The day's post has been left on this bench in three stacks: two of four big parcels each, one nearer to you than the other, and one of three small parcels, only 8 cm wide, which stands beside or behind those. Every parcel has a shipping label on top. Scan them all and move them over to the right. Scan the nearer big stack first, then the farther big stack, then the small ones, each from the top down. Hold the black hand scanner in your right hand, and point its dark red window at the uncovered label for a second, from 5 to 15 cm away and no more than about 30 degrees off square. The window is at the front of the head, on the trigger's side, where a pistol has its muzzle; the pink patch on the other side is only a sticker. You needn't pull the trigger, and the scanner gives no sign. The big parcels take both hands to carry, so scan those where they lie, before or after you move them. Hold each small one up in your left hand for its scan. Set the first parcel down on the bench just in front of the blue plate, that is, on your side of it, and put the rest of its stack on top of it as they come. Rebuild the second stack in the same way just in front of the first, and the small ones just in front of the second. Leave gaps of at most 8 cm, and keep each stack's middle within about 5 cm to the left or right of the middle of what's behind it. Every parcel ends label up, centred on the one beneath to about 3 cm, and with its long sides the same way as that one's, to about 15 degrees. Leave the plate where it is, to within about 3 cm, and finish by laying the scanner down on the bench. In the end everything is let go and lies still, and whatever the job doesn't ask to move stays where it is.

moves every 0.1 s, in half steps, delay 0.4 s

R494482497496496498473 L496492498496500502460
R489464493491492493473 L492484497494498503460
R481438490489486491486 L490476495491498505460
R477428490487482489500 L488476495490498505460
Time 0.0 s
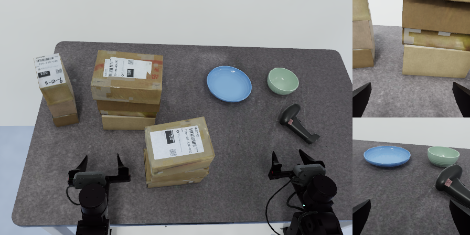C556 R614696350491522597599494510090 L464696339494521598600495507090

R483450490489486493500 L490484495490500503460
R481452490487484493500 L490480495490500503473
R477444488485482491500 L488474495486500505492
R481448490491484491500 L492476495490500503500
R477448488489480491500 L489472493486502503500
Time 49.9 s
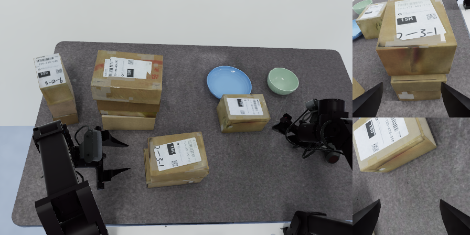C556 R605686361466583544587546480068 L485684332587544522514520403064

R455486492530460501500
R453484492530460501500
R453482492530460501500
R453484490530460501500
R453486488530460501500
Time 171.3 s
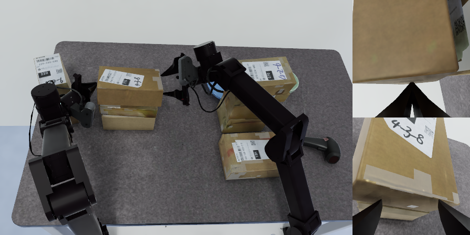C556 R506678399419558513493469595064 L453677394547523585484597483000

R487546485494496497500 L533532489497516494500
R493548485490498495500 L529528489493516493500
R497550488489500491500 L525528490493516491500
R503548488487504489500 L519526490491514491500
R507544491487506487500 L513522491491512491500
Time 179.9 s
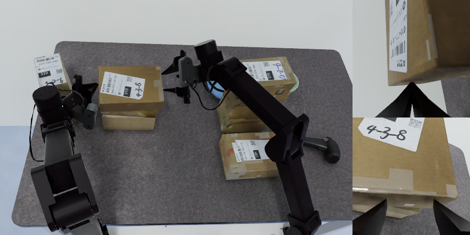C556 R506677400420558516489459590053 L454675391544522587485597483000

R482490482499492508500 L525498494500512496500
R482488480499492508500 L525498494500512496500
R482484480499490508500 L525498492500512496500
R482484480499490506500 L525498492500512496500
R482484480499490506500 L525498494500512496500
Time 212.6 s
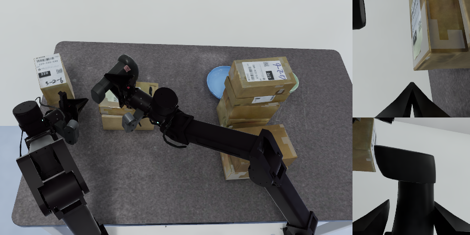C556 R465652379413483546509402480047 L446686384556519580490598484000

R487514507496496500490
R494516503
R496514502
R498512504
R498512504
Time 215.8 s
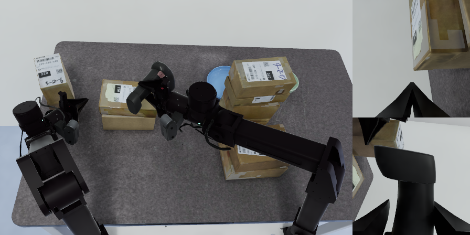C556 R490647369413513548485401499047 L446686384556519580490598484000

R572492484489508485490
R576488485491508487490
R578496483489508483490
R572500486489508485490
R572498486489510485490
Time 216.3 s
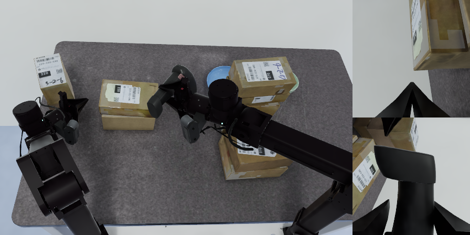C556 R506645365418527550473404508047 L446686384556519580490598484000

R575498487489510485490
R571498488489510485490
R573494488489510485490
R577496487489512485490
R575498487489512485490
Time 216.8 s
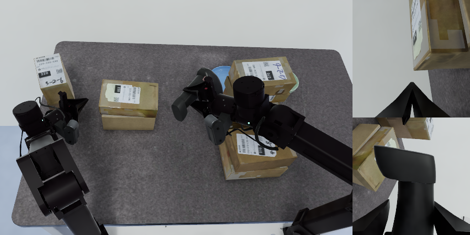C556 R523643362425541552463409518047 L446686384556519580490598484000

R575500489489512485490
R579502489487514485490
R583502489487514485490
R583504489487516485490
R583506489487516485490
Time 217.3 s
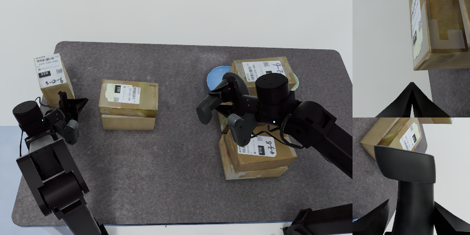C556 R539643360436554554454416530047 L446686384556519580490598484000

R583508489485516485490
R557504491491510489490
R555508491491510491490
R567510492489514489490
R579510491487518487490
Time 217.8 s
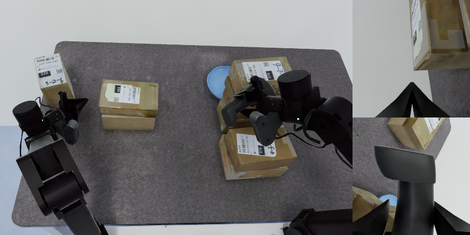C556 R558644360450567555450426546047 L446686384556519580490598484000

R579512491485520487490
R581516493483522486490
R573518492485520489490
R571522492485520489490
R575522495483520490490
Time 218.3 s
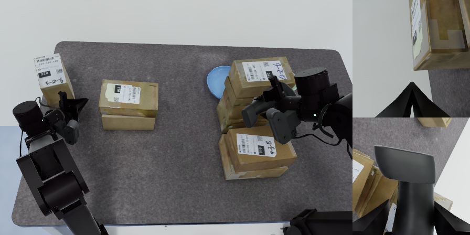C556 R573647360464576554452435559047 L446686384556519580490598484000

R567520494485518491490
R565524494485518493490
R569526496483522492490
R563526496482520494490
R561528495482518494490
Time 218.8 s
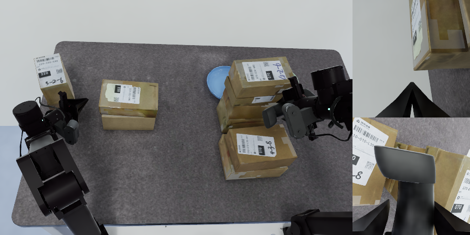C556 R591651361480585549460447575047 L446686384556519580490598484000

R565530496482520494490
R558530497482518496490
R558534497482518496490
R560540497480518498490
R562542498480520498490
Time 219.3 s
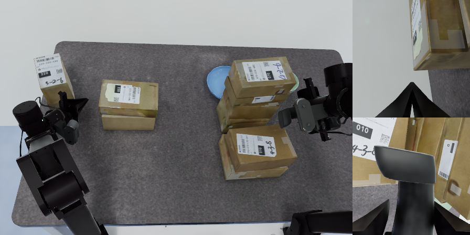C556 R606657363492591541474458587047 L446686384556519580490598484000

R558544497480518498490
R556546499480516500490
R558548501480516500490
R536532497486510501490
R532534497488508501490
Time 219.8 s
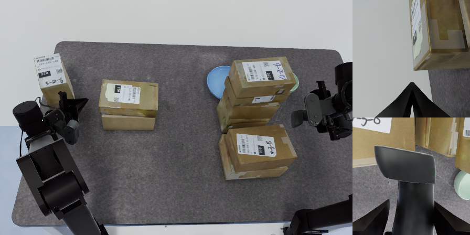C556 R622666366500595530490470595047 L446686384556519580490598484000

R540544500486508503490
R550556502482512502490
R530538497488506503490
R526538496490504503490
R530548499488506503490
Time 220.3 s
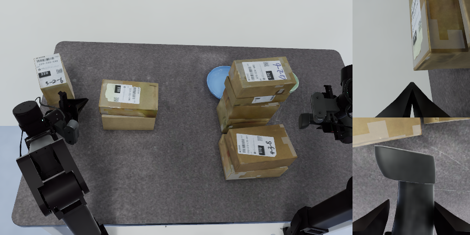C556 R634675369503598519502481598047 L446686384556519580490598484000

R538564503484508505490
R524542498488504503490
R520542496490502503490
R520552498490502503490
R526570498486504505490
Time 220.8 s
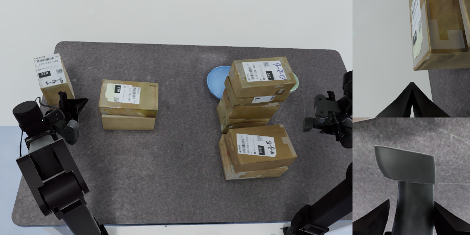C556 R643686372502599512509488599047 L446686384556519580490598484000

R516546495490502503490
R511546493492500503490
R507558491492500503490
R509570491490500503490
R505548490492500503490
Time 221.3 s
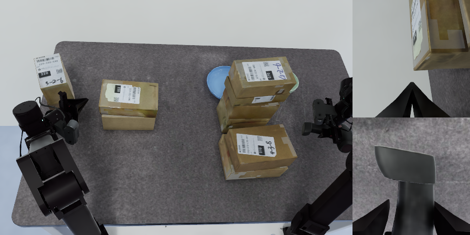C556 R650699375501600505515495599047 L446686384556519580490598484000

R501538490494498501490
R497536488
R495536486494498501490
R495528486
R495522486
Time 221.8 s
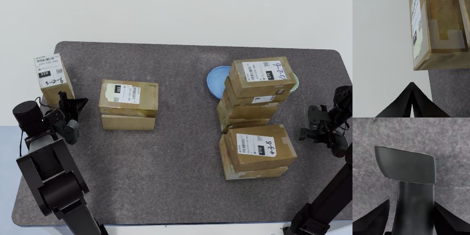C556 R653713377500600502517498599047 L446686384556519580490598484000

R495518486494498501490
R495518486494498501490
R493518483494498501490
R493518483494498501490
R493514483494498503490
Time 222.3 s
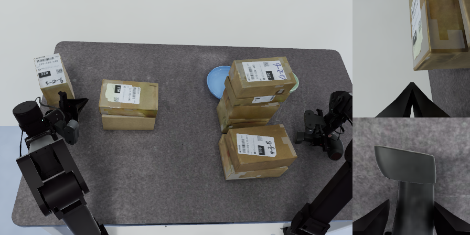C556 R653720377500600502516498599047 L446686384556519580490598484000

R493508485494498503490
R493504483494498503490
R493502483494498501490
R493502483494498501490
R493502483494498503490
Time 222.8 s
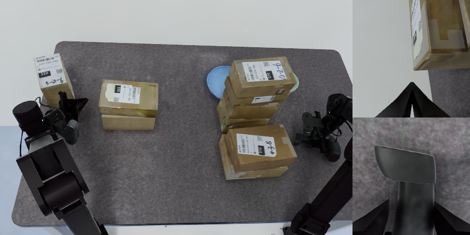C556 R654723377500600502516498599047 L446686384556519580490598484000

R495500488494498501490
R497500492
R498500496
hold
hold
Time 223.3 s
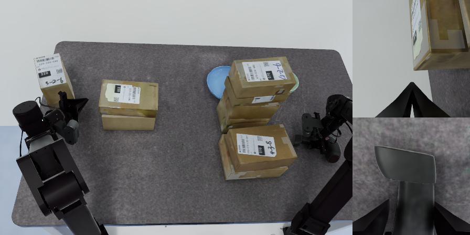C556 R653724376500600501516499599047 L446686384556519580490598484000

R498500500500500500522
R498500500500500500522
R498500500500500500518
hold
hold
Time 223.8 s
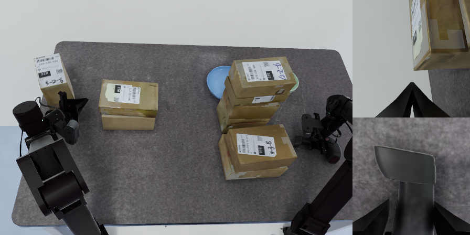C556 R653724375500600499516501599049 L446686384556519580490598484000

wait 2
R500482500
R500464500
R500452502
R500450500
R498442498
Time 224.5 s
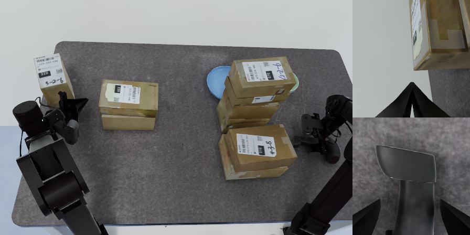C556 R653724375500600499515501599068 L446686384556519580490598484000

R498434498
R479418488502498500500
R458408478504494498500
R430412470510490497500
R415426466512486495500
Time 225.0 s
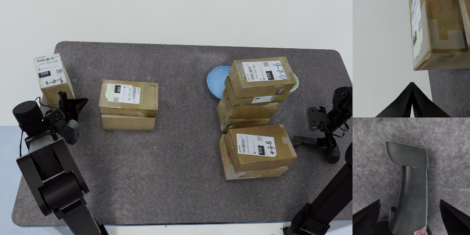C556 R653711375500600500515500599068 L446686384556519580490598484000

R418448471510486497500
R432464478510488497500
R439472481510488497500
R459480488508492497500
R457482490508490499500
